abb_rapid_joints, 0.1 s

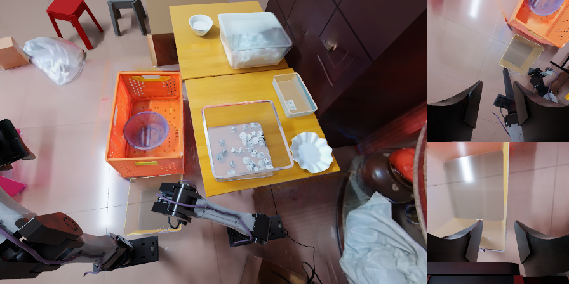R joints 66 164 60 31 25 72, 173 58 -282, 50 7 -86, -12 -98 -15, 56. L joints 39 97 112 -82 8 16, 270 432 279, 39 15 -91, 37 -93 1, 54. Camera 2 -6 844, 41 -14 -90, -16 -98 8
T_ROB_R: MoveAbsJ [66.2,163.6,59.6,31.3,25.2,71.8], vmax, fine, tool0;
T_ROB_R: g_MoveTo 56.5;
T_ROB_L: MoveAbsJ [39.2,96.8,112.4,-82.1,7.6,15.8], vmax, fine, tool0;
T_ROB_L: g_MoveTo 53.7;

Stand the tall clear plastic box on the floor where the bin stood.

T_ROB_R: MoveAbsJ [67.6,161.9,58.9,29.1,26.5,73.3], vmax, fine, tool0;
T_ROB_R: g_MoveTo 57.7;
T_ROB_L: g_MoveTo 54.3;
